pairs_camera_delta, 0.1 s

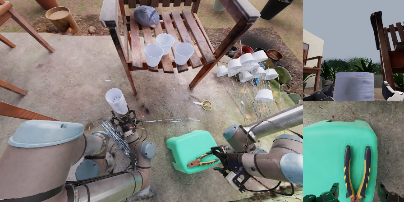R 326 322 528, -32 44 84, 28 89 -36, 71. L -197 40 605, -39 -92 2, 90 -38 20, 88. Camera 844, 3 -38 -93

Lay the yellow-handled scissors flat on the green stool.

R: position x=+0 y=-1 z=+0 rotation rx=+0.0 ry=+0.0 rz=+0.1 grip=-1 | L: position x=+0 y=+0 z=+0
